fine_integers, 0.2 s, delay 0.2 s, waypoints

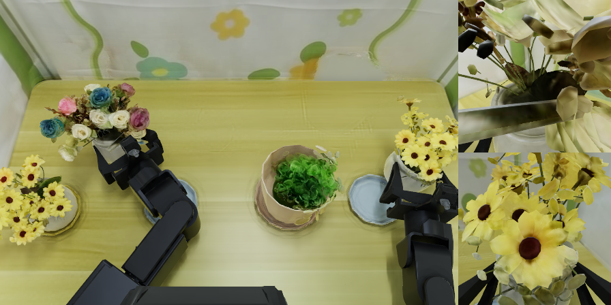R 395 -373 91, 98 -17 -4, -17 -99 0, 79. L 476 217 79, 76 65 0, 65 -76 -1, 82. Camera 83 -13 757, 47 0 -88, 0 -100 0
39517,-37334,9100,21739,-1837,20887,7914,47557,21704,7912,-18103,-6643,-18020,8187

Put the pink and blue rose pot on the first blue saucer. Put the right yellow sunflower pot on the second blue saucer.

37835,-34882,9293,21896,-1089,21317,4386,43618,18512,8083,-18471,-5925,-18809,4506
